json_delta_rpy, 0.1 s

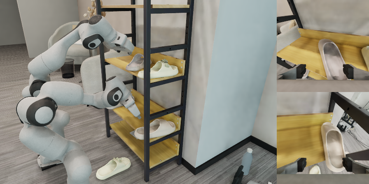R 426 -160 427, 47 -23 -85, -28 -96 11, 78. L 421 -26 795, 69 24 -68, 32 -95 0, 76. Camera -172 -1080 1048, 51 77 -39, 83 -55 0

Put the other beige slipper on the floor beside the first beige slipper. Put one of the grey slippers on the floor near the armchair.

{"right": {"position": {"x": 2.2, "y": 1.0, "z": 0.8}, "rotation": {"roll": 0.1, "pitch": 0.1, "yaw": 0.0}}, "left": {"position": {"x": 2.5, "y": 1.9, "z": 1.9}, "rotation": {"roll": 0.5, "pitch": 0.2, "yaw": 0.5}, "grip": 1.00}}
